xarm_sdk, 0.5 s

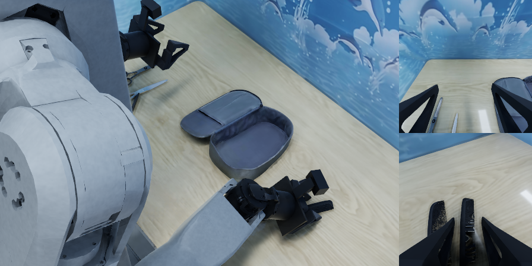R 443 -233 13, 74 -27 -61, -39 -92 -7, 47. L 447 240 166, 94 0 -34, -1 -100 -1, 89. Camera -72 -476 948, 39 47 -79, 77 -64 0
right.set_servo_cartesian([442.7, -233.0, 12.8, -173.3, -52.1, -28.6])
right.set_gripper_position(448)
left.set_servo_cartesian([447.0, 239.9, 166.0, -177.5, -70.0, -2.7])
left.set_gripper_position(844)

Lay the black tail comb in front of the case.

right.set_servo_cartesian([443.9, -233.6, 10.4, -173.2, -51.9, -28.8])
right.set_gripper_position(224)
left.set_servo_cartesian([446.5, 239.1, 164.0, -177.5, -69.9, -2.7])
left.set_gripper_position(843)
